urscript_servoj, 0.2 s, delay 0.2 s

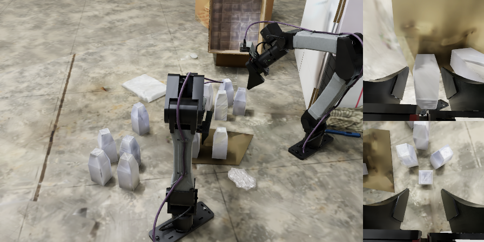R joints -3 72 59 -41 -27 -32, 307 -265 162, 54 43 -72, 61 -79 0, 78. L joints -42 97 66 -41 3 8, 249 82 62, 20 -25 -95, -77 -64 1, 78. Camera -499 677 836, 65 -48 -59, -59 -81 0
servoj([-0.0573, 1.2628, 1.0316, -0.7162, -0.4782, -0.5583]) # right
rq_move(26) # right
servoj([-0.7287, 1.6874, 1.1580, -0.7159, 0.0544, 0.1388]) # left
rq_move(26) # left

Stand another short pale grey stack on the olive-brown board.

servoj([0.0004, 1.4075, 0.9266, -0.5169, -0.3972, -0.5288]) # right
rq_move(24) # right
servoj([-0.7163, 1.6226, 1.3678, -0.9799, 0.0450, 0.1151]) # left
rq_move(24) # left
